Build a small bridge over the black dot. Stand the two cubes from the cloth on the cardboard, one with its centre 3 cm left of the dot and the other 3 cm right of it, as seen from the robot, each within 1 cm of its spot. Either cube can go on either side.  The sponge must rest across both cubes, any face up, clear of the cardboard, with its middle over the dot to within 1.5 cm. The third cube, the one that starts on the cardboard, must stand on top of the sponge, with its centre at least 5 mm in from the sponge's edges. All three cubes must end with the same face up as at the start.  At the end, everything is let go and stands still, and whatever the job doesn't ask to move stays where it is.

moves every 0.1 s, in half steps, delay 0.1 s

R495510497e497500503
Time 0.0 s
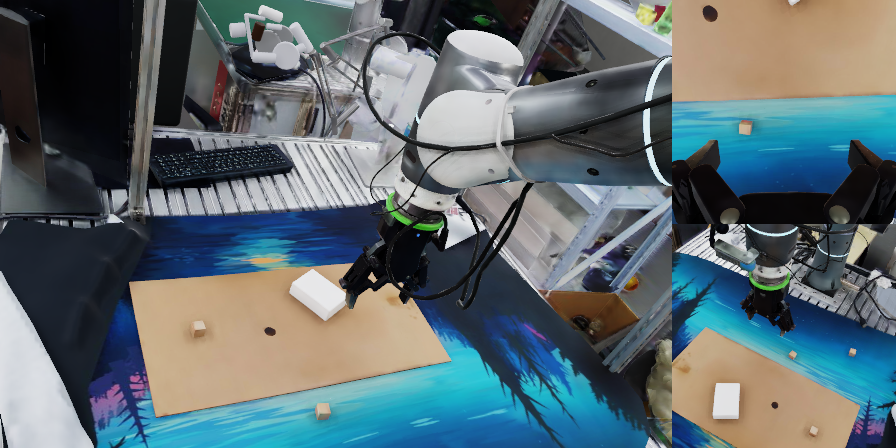C536 R564659414502600495407500463095e607505320

R484536487502504499500e489502512
R474572467502506499500e478504520
R471604441502506499500e467506529
R474622420499506498500e458508534
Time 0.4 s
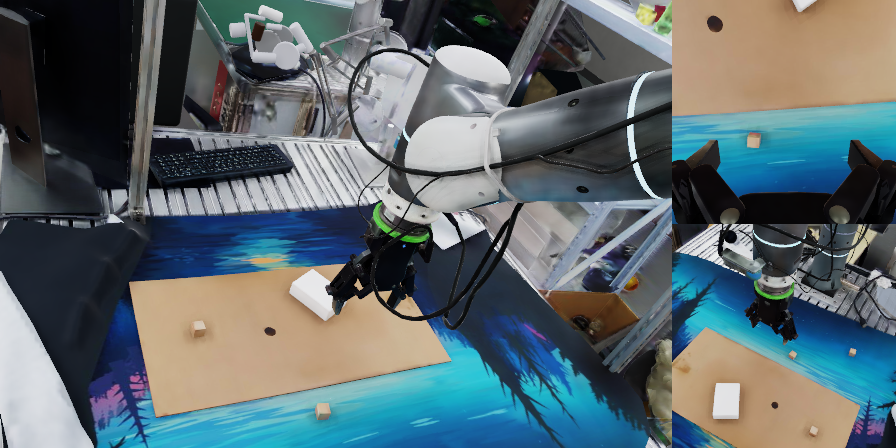C536 R558666413500600498405499468095e604506322

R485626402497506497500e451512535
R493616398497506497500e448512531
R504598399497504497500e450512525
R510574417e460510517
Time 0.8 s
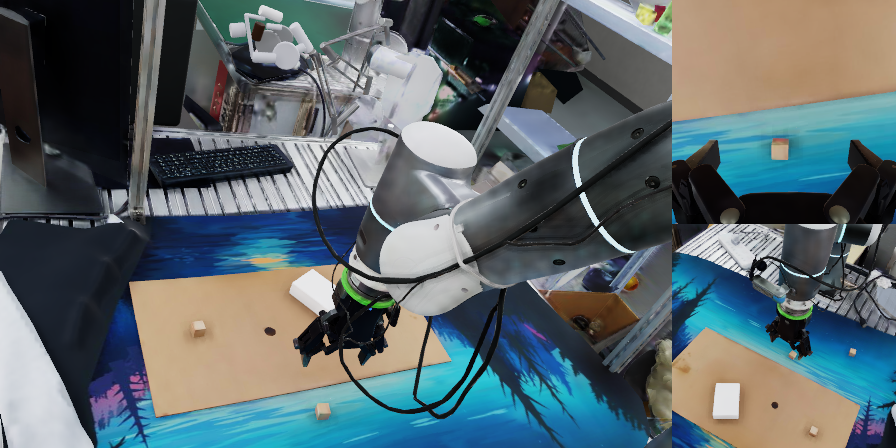C536 R552687399498600501403498474095e596507328

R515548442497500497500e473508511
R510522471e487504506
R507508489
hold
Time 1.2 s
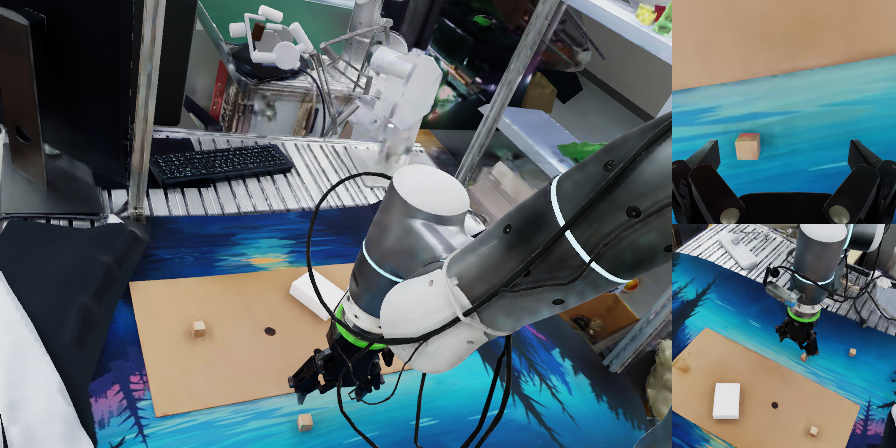C536 R554695390499600500403499475095e591509330

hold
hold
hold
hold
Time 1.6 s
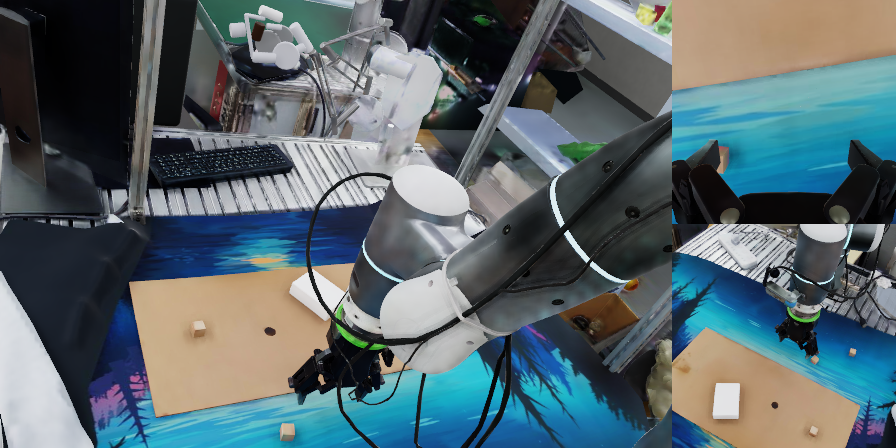C536 R554695390500600500403499475095e591509330

R480500485e493500495
R440500451500502500500e482500484
R409500422e476498476
R420500426500494500500e480498478
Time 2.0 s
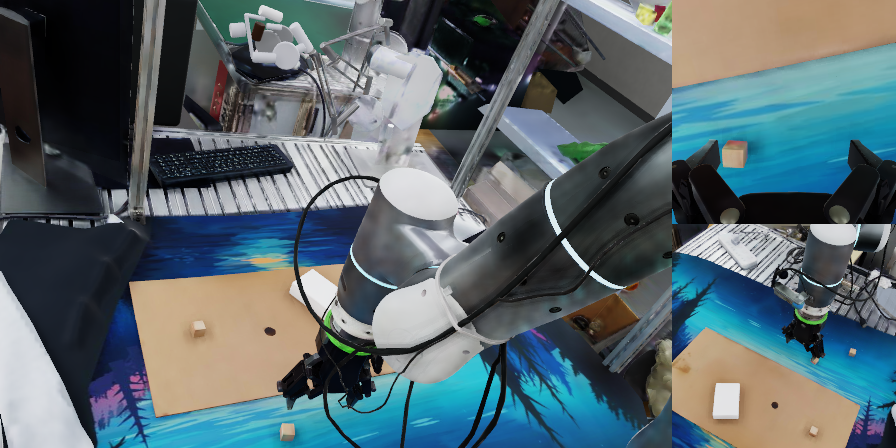C536 R548695385500600500402500479095e589509329

R458500457500494500500e490500488
R486500486
R496498498
hold
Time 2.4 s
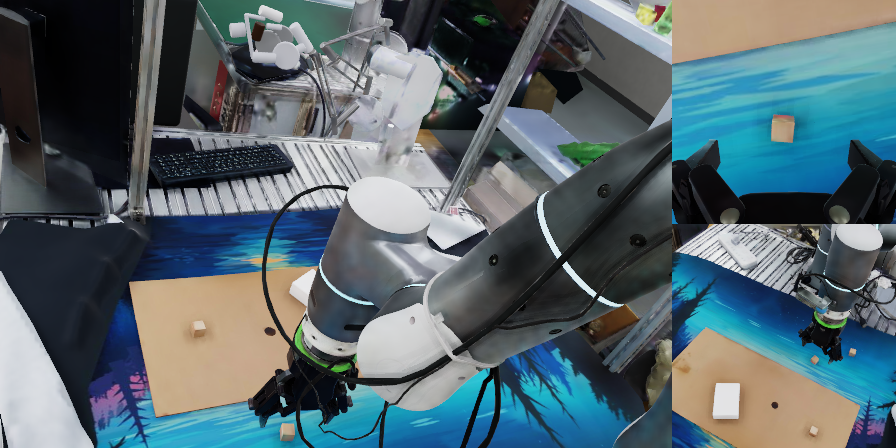C536 R540695378500600500403500477095e586509327

hold
R498512501500504500500e483506508
R498538501500512500500e454518526
R504550499500514497500e445524534
R512536493499506496500e464516522
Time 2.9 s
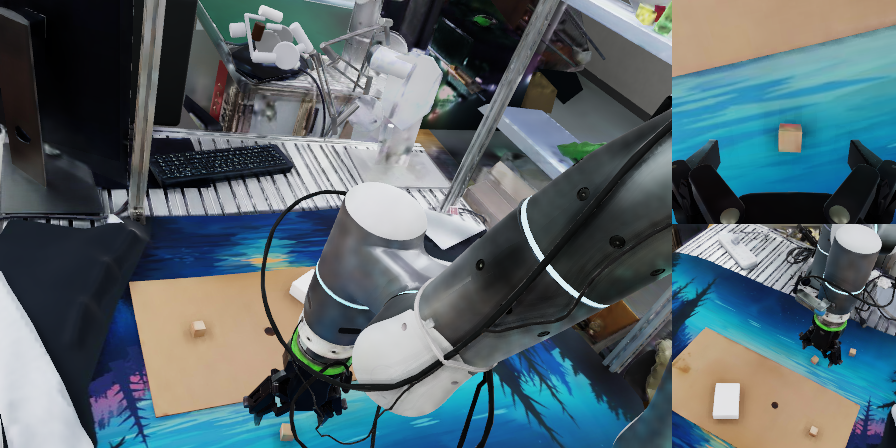C536 R538698379498600501401499483095e583510328

R512516493
R506504498
hold
hold
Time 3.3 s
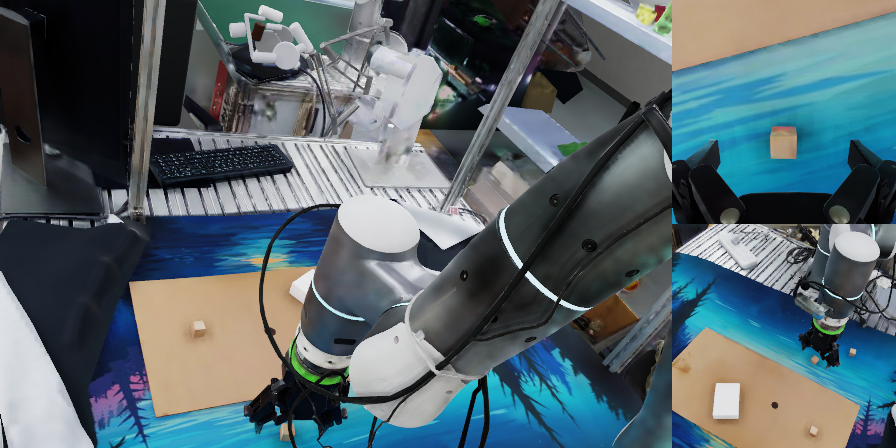C536 R540701378500600500401500484095e579512331

R500500500500500500460
R500500500500500500460
R500500500500500500460
R500500500500500500460
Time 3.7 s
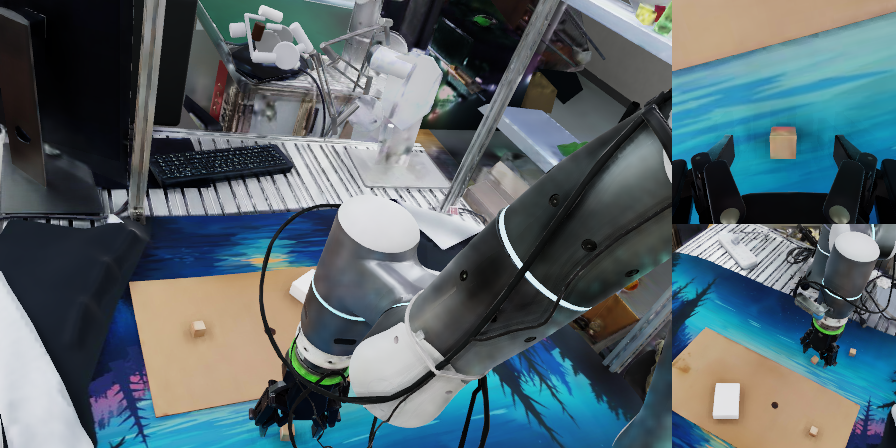C536 R540702378500600500401500484069e579512331

R500500500500500500460
R500500500500500500460
R500500500500500500460
R500500500500500500477
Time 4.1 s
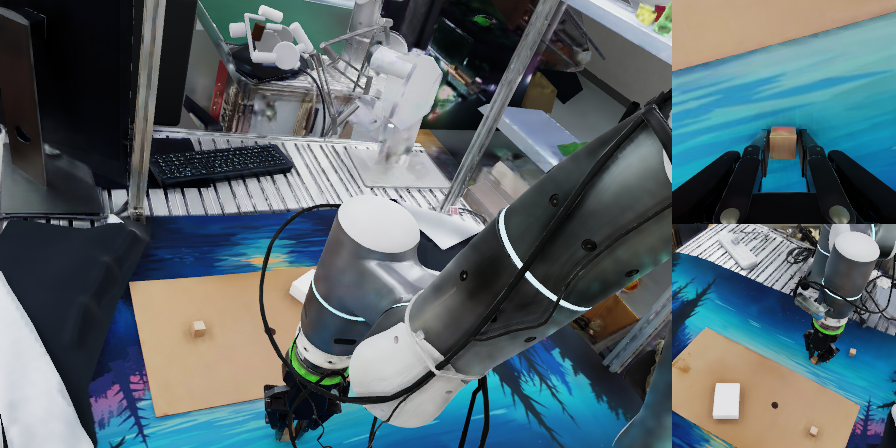C536 R540702378500600500401500484021e579512331

R500500500500500500481
R500500500500500500481
R500500500500500500481
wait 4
R500488500
R500476500
R497468503
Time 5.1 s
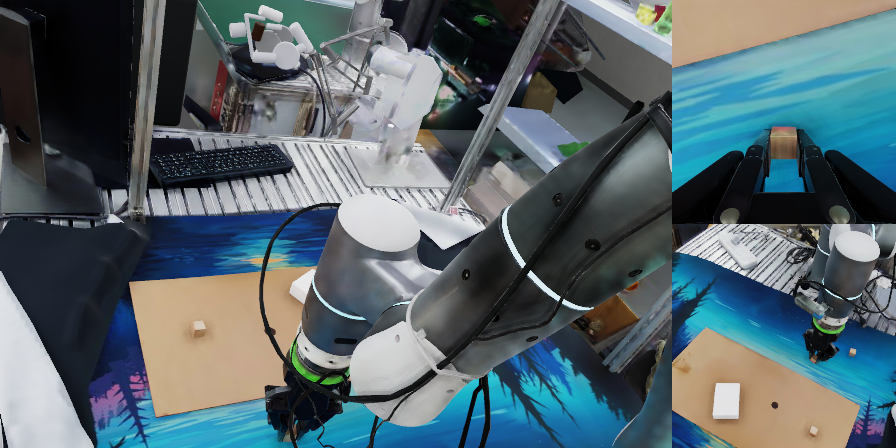C536 R541701377501600500401501484019e581511330

R493464503
R493468503
R491480505
R494490505
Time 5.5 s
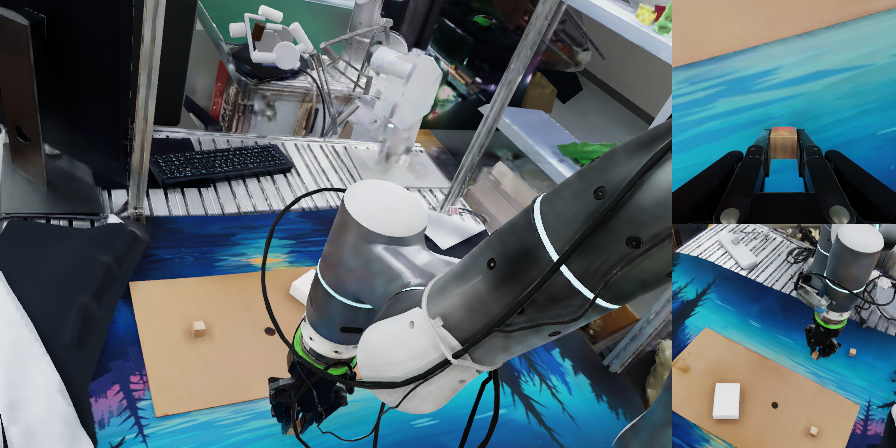C536 R540695377501600500401501484019e586509326

R498496501
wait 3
R494498515e498502507
R482500551500494500490e483510524
R466500602500488500490e466520548
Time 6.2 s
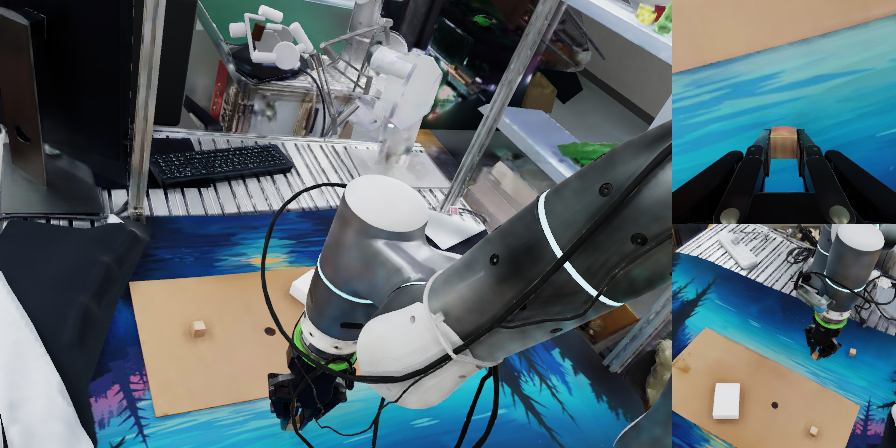C536 R540695379500600500402500482019e586509327

R460500648501488502490e457532571
R465502683503488503490e457542586
R482506694501488502490e464550596
R500510688501492502490e474552595
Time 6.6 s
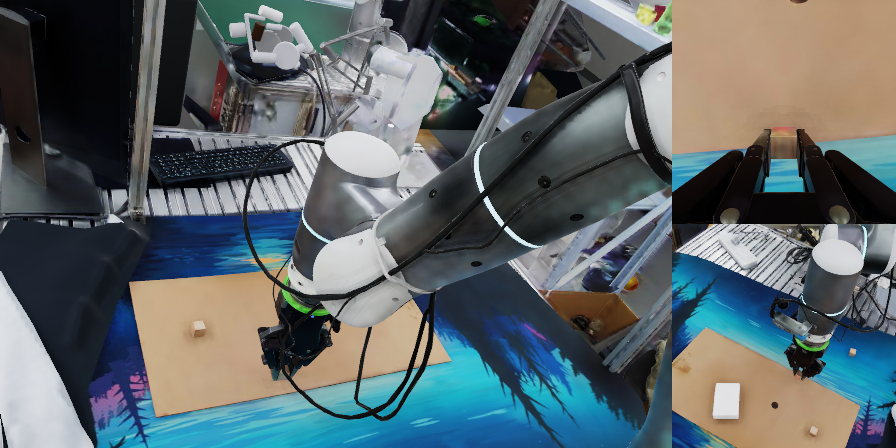C536 R534695405501600499405501468019e580514339

R508508660501496502490e484546579
R510508605501498502490e493532555
R506504552e497516525
R503504513
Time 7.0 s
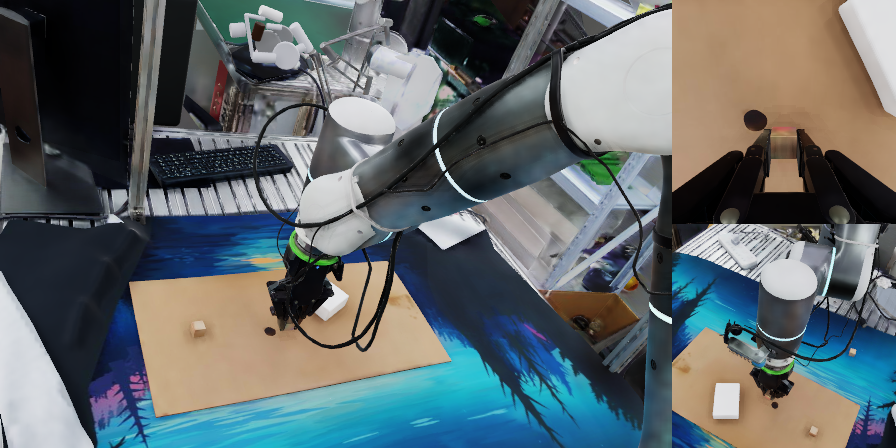C536 R535696431500600500407500463019e577522351

hold
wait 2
R500510500e495506507
R498526501e488514514
R500532500e487516518
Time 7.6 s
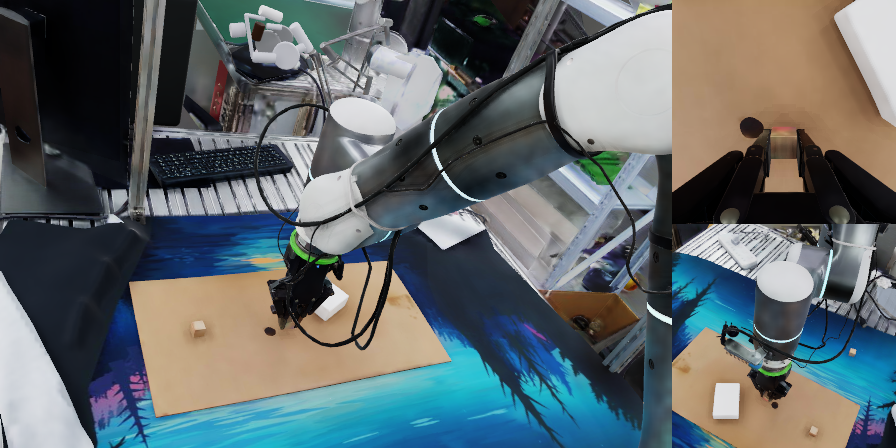C536 R535697432500600500407500463019e576522353

R503522497e492510512
R503508497
hold
hold
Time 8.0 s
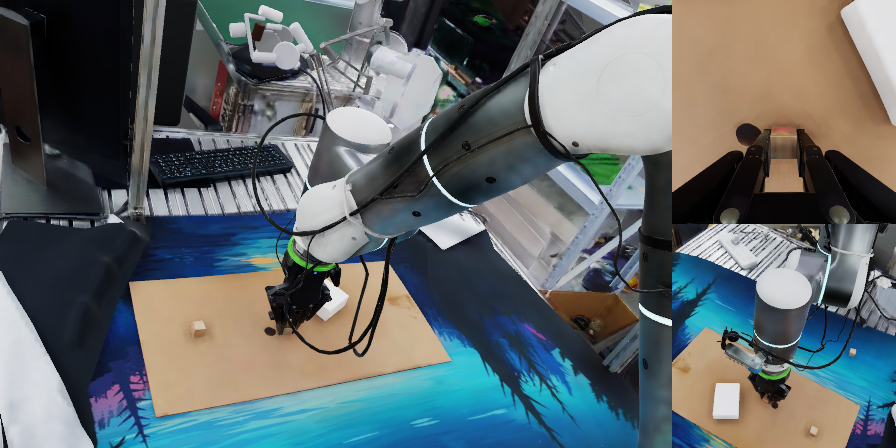C536 R535701431500600500407500463019e575524355

hold
R501500502500500500529
R501498502500500500529
R500486500500500500529
R500476500500500500520
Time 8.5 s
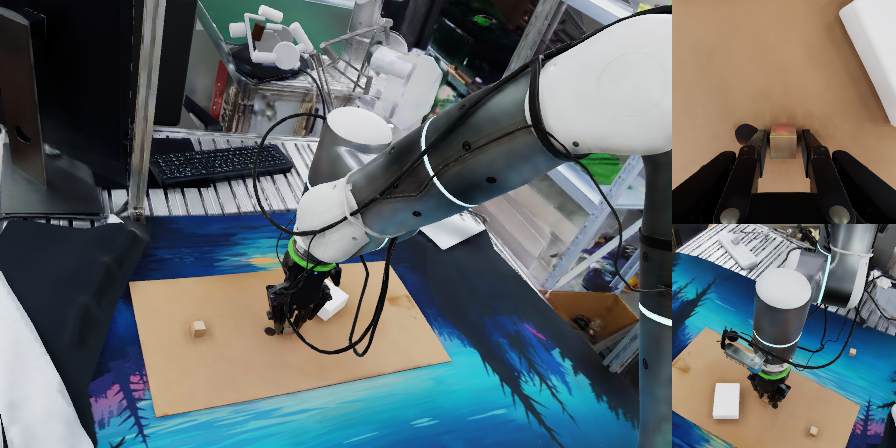C536 R536701431500600500407500463035e575524354

R497466503500500500506
R498464504
R495474507
R495486507
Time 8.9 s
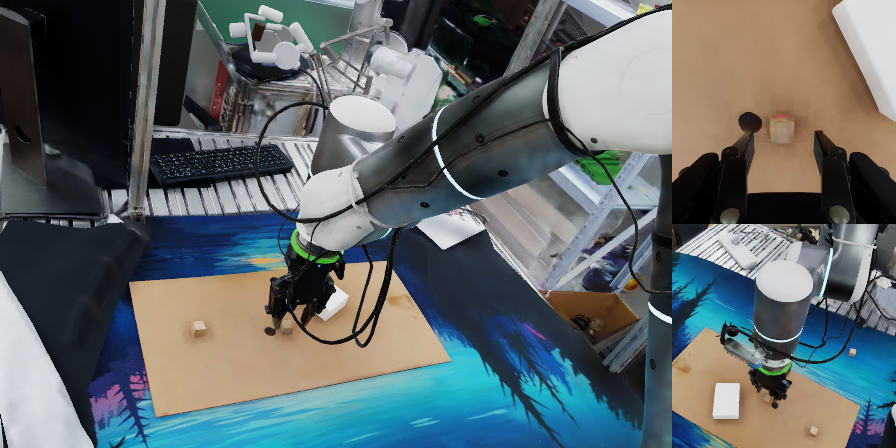C536 R536696431501600499407500463048e577522352

R498496501
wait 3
R488498482e498496491
R457498424498496501500e492484465
R423498344496486501500e486470432
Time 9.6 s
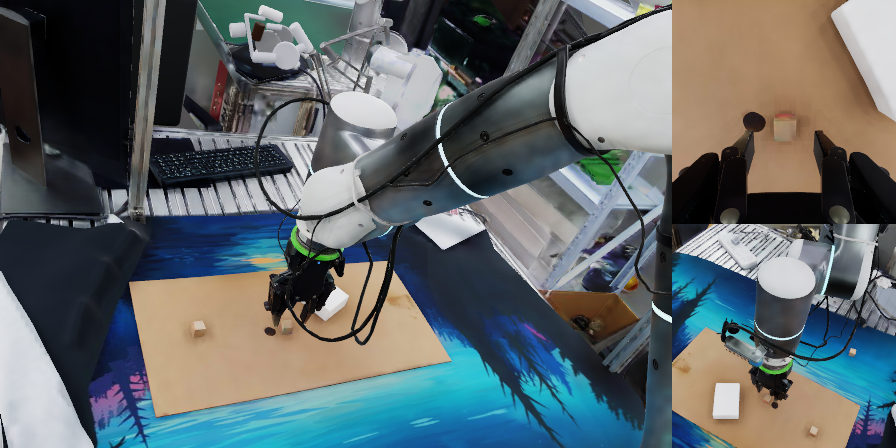C536 R533694428500600500406500465048e577519347

R410498270494480499500e489458404
R427498225496476498500e501452386
R465502207495472497500e520454384
R510506219493472495500e536458394
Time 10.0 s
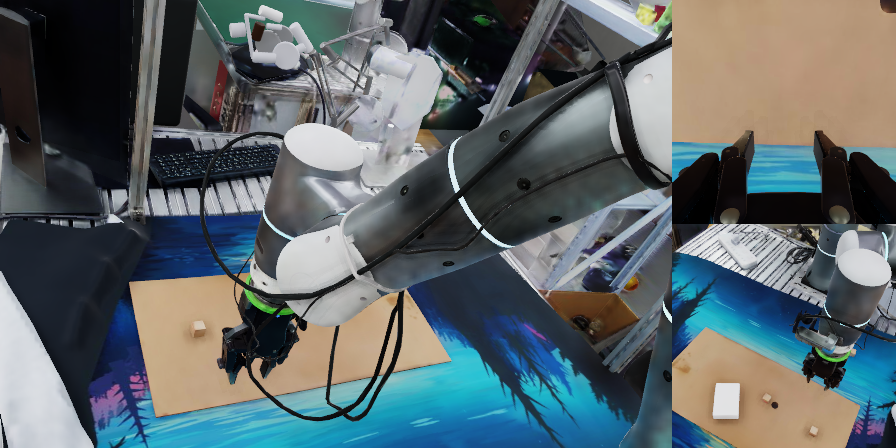C536 R519694389499600498410498457048e577514334

R541506264496476495500e546466414
R553504324499480496500e545476438
R545504390499484496500e532486464
R524502450499492498500e515494483
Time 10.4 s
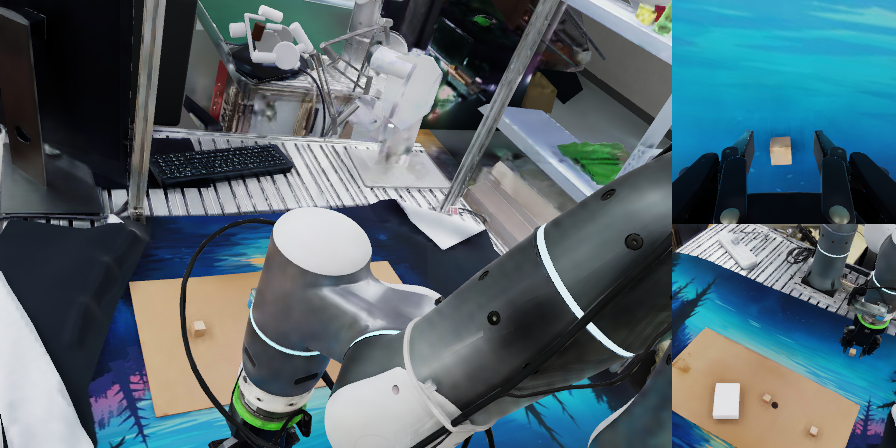C536 R525695349502600496415500447048e584508319

R504500486
hold
hold
hold
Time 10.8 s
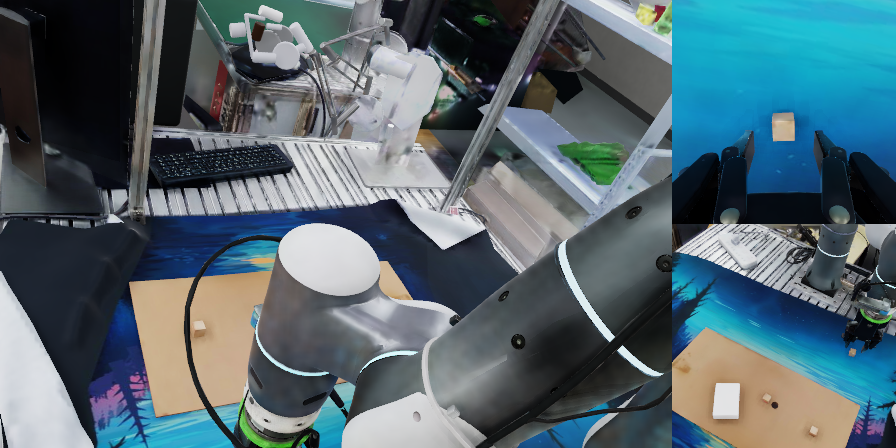C536 R526695345503600495417500445048e584507317

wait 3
R500514500e481506505
R500540500500498500500e446516515
R510550497e437522520
R519536495498498494500e459514513
R515516496
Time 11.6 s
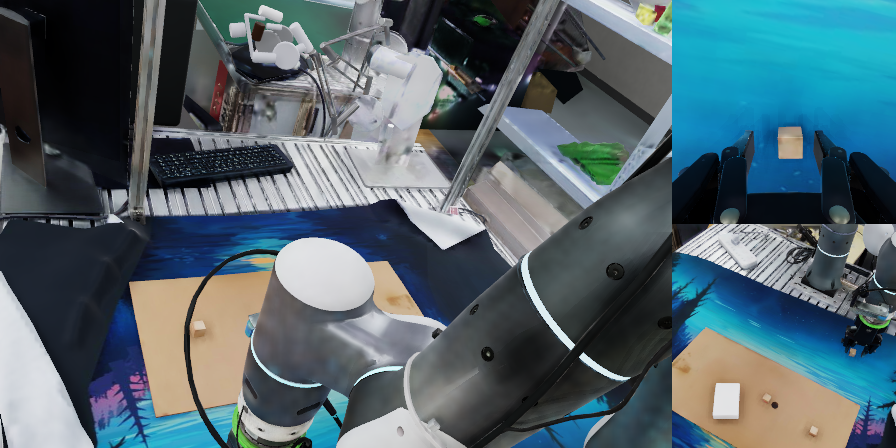C536 R525700345502600496417499444048e578509319

R503504500
hold
hold
hold
R500502500500500500460
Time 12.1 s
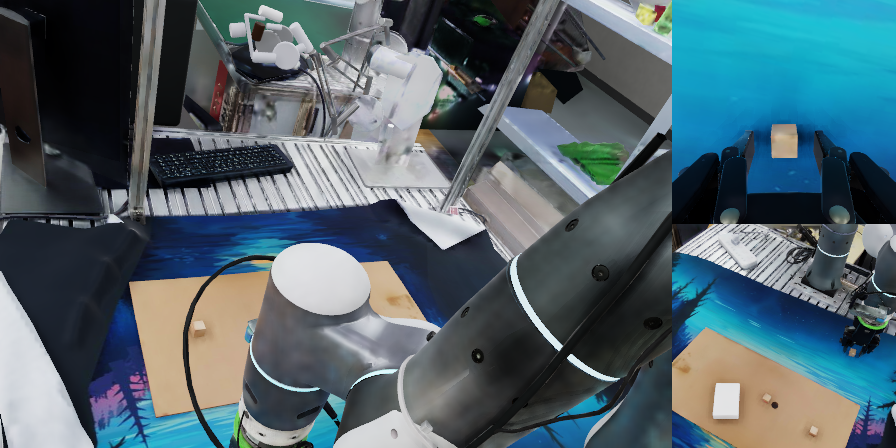C536 R526701345503600495417500444048e576510319

R500500500500500500460
R500500500500500500460
R500500500500500500469
R500500500500500500481
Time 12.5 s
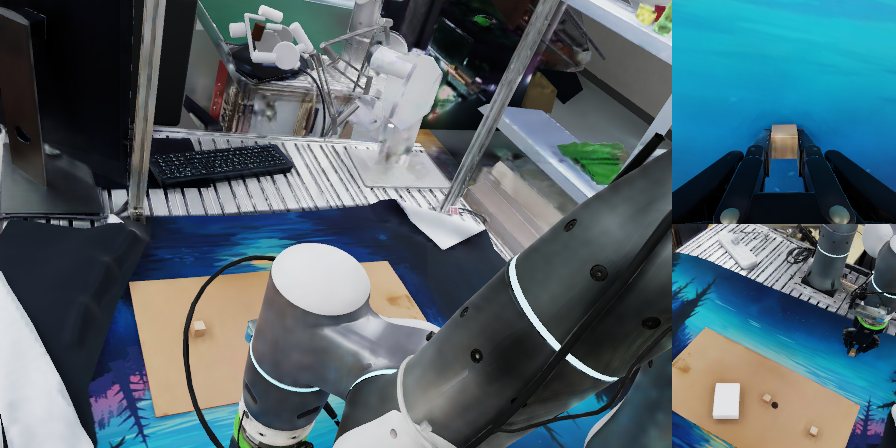C536 R526701345503600495417500444019e576510319

R500500500500500500481
R500500500500500500481
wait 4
R500488500
R500476500
R494468502
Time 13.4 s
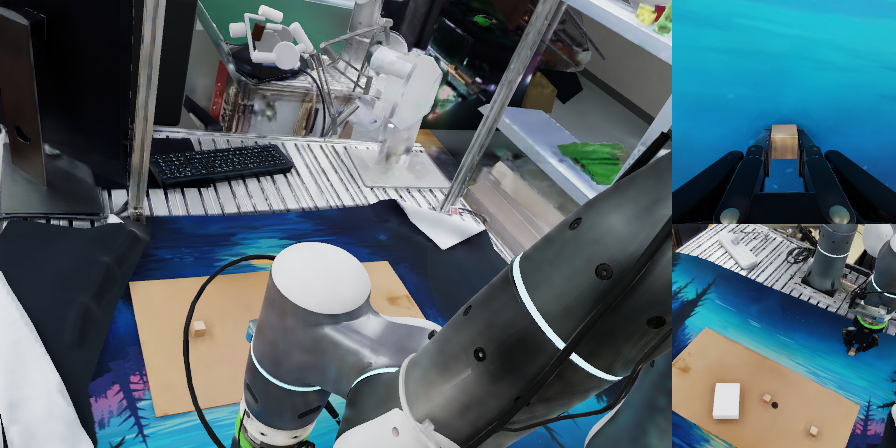C536 R527700345504600495417500444019e578509319

R491464502
R491468502
R491480502
R493490501
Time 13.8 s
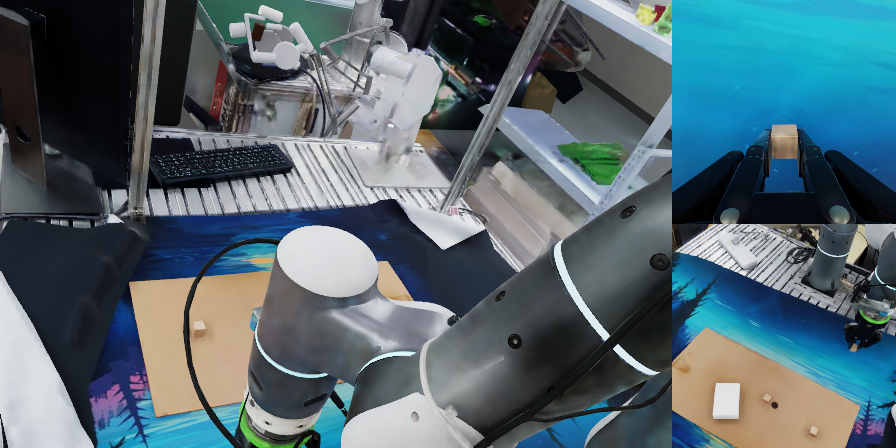C536 R527695345503600495417500444019e585507318

R497498500
hold
hold
R492498509e497502503
R476498537500504500490e482506512
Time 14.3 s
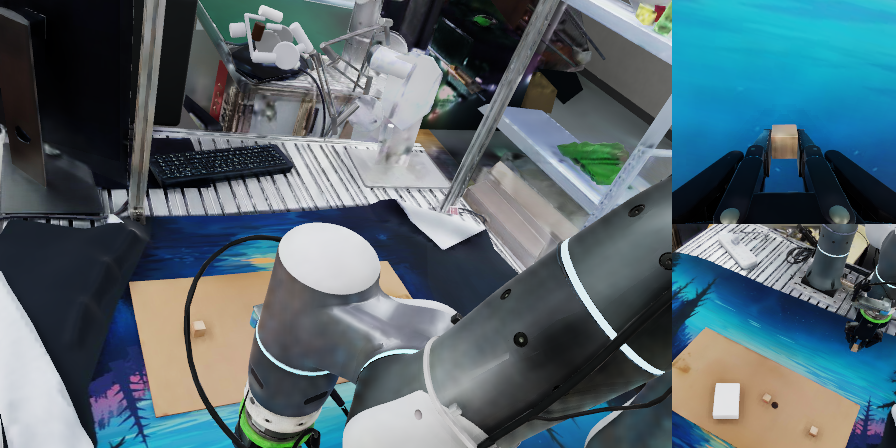C536 R526694345503600495417500444019e585508318

R455498578500508500490e466514528
R441498624501514502490e452522546
R438498665500518503490e446530564
R452502698500520503490e447538581
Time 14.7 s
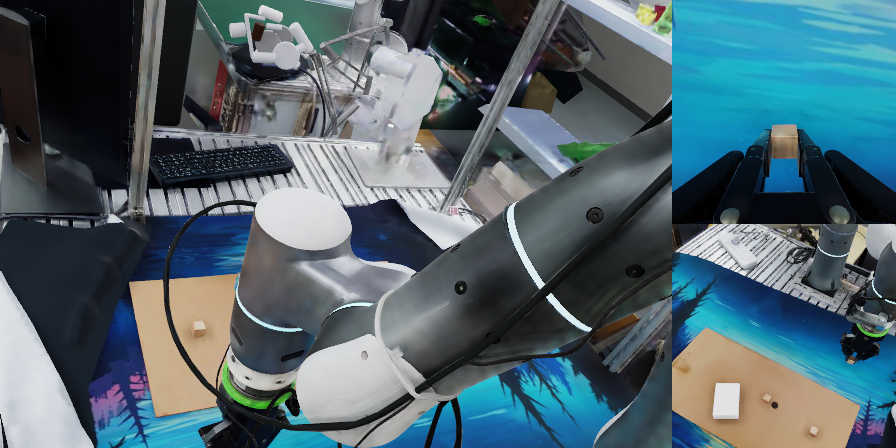C536 R519694360503600495416500446019e579510324

R470504724501524502490e454546596
R496506734503524500490e466550602
R520508725501522502490e479552599
R537510702501518502490e490548590
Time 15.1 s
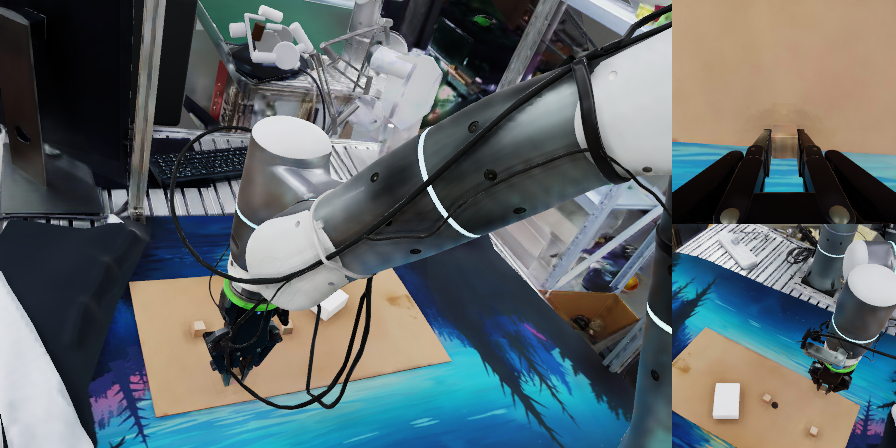C536 R515695404503600494410500457019e572519341

R542508661503516500490e499540572
R532506603503512500490e502526547
R515504544e502512522
R504502512
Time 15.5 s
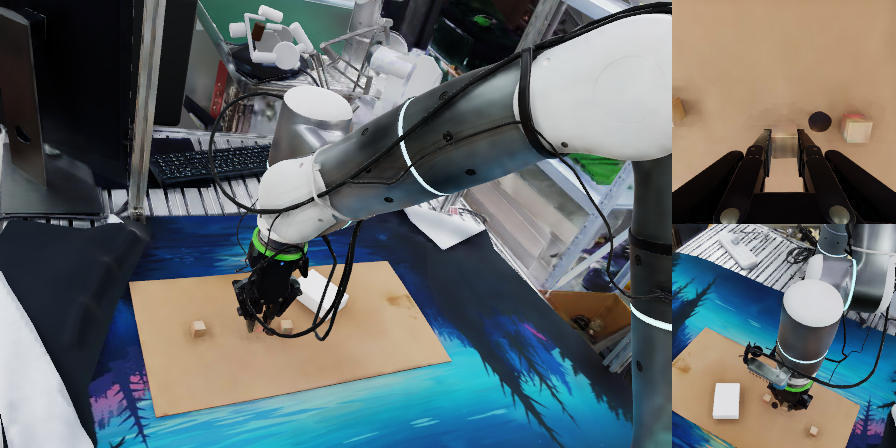C536 R521696426502600496407500464019e571524352

R500502500
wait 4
R500508500e497504505
R500524500e489512512
R502530499e486516514
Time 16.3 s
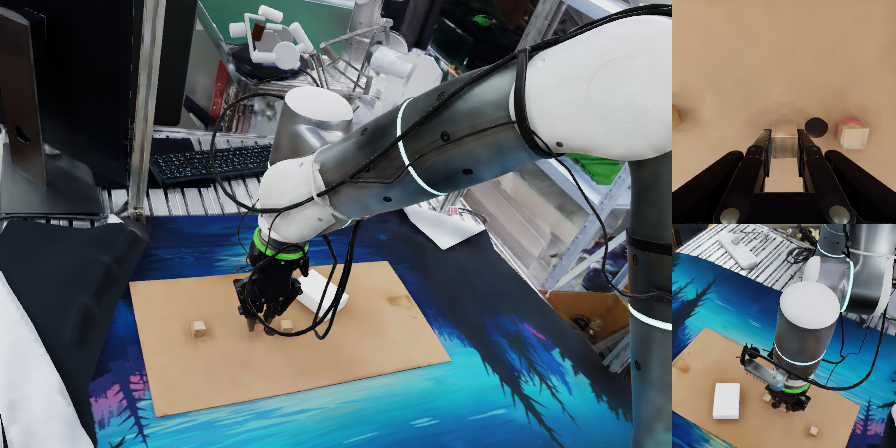C536 R521697427502600496407500464019e571525353

R505522496e490510510
R503510497
hold
hold
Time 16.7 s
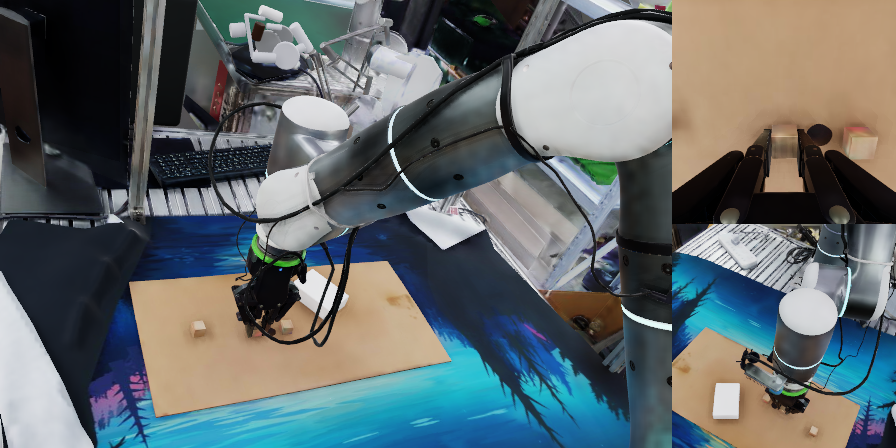C536 R521701426502600495407500464019e569527354

hold
hold
R500500500500500500529
R502498499500500500529
R502486499500500500529
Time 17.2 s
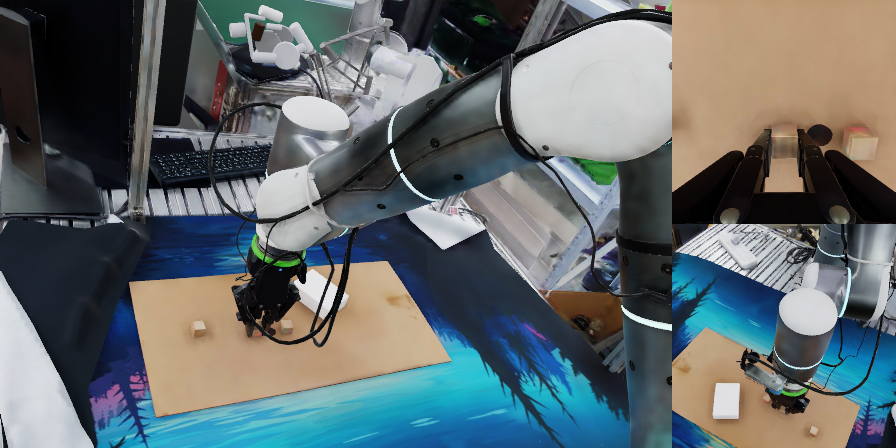C536 R521701426502600495407500464028e570526354

R500474500500500500520
R498466501500500500507
R498466504
R497476505
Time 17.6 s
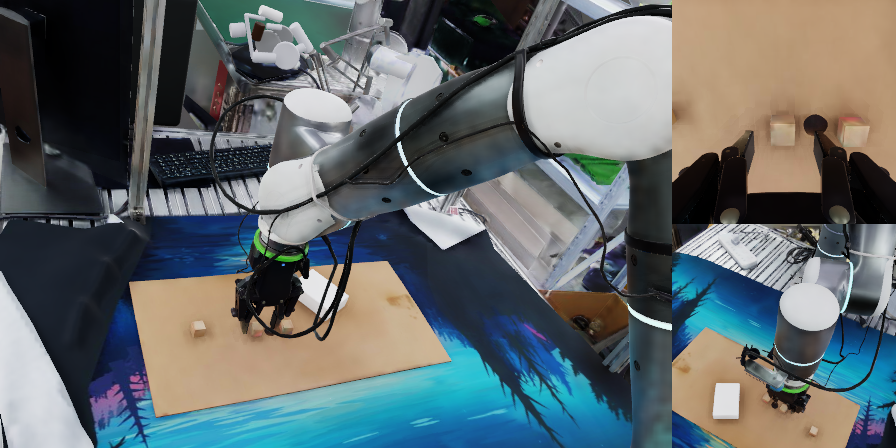C536 R522697426502600495407500464048e571525353

R498488504
R500496500
hold
hold
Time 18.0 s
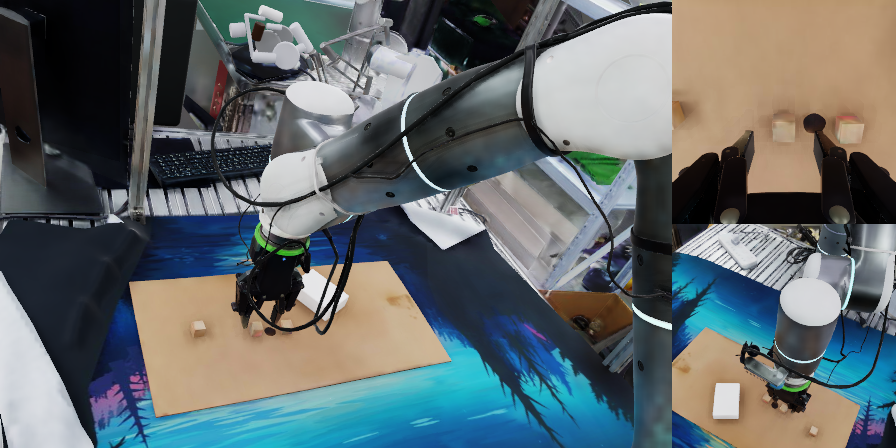C536 R522695426502600495407500464048e572524352

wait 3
R504500505500498500500e503500503
R511500517500492500500e505502506
R525498534501484502500e510504512
R537496552503478503500e514504517
R550494565503474503500e519506521
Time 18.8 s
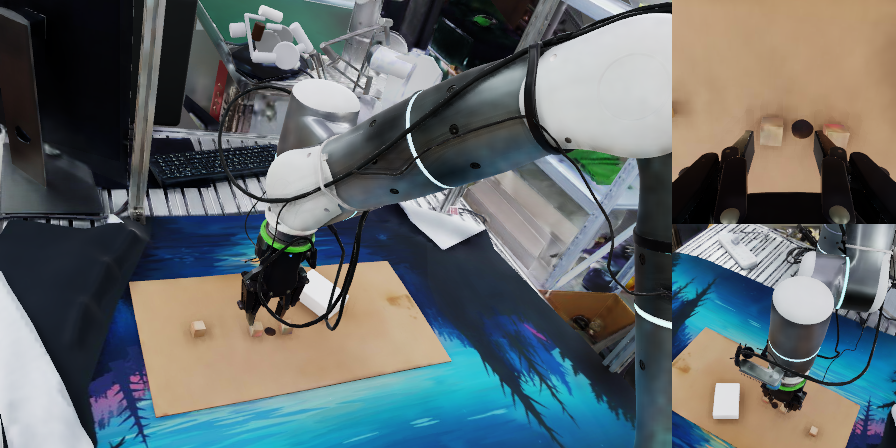C536 R524694430502600496411500454048e573524353

R560492575503474503500e523508525
R568492579503472503500e524508527
R574492579503472503500e527508527
R573494575504474502500e526508526
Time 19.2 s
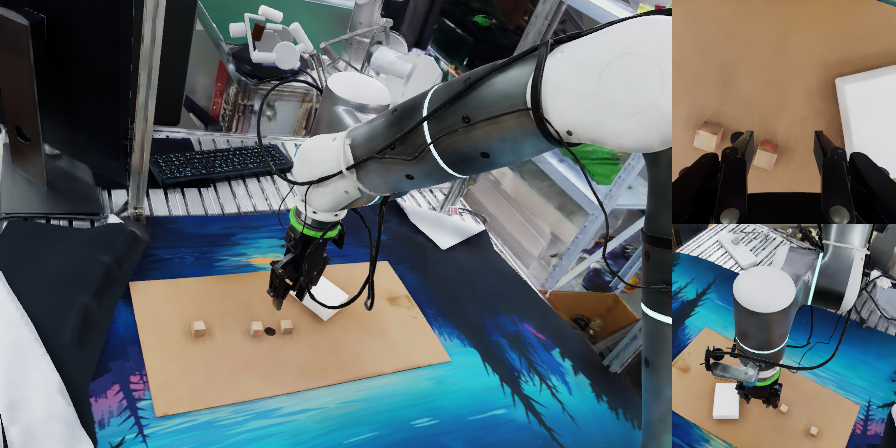C536 R537692444500600497428499431048e578525358

R570494567504476502500e526508523
R561494556503480500500e521506519
R548496544503486500500e517506515
R531498529503492500500e510504510
